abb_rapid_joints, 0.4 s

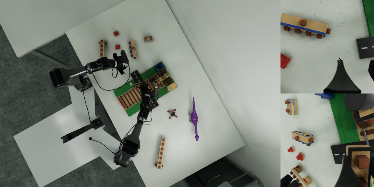R joints 38 119 -84 45 27 22, 377 82 92, 27 62 -73, -21 -70 -68, 31. L joints -5 77 -49 -1 37 1, 323 266 132, 47 -5 -88, -10 -100 0, 41. Camera 294 -5 1331, 2 4 -100, 88 -47 0
T_ROB_R: MoveAbsJ [37.5,119.2,-83.8,44.6,27.5,22.0], vmax, fine, tool0;
T_ROB_R: g_MoveTo 30.6;
T_ROB_L: MoveAbsJ [-5.0,77.0,-49.0,-0.8,37.4,0.6], vmax, fine, tool0;
T_ROB_L: g_MoveTo 41.2;

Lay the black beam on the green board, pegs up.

T_ROB_R: g_MoveTo 0.0;
T_ROB_L: MoveAbsJ [-4.9,76.5,-48.8,0.1,35.8,-0.2], vmax, fine, tool0;
T_ROB_L: g_MoveTo 41.8;
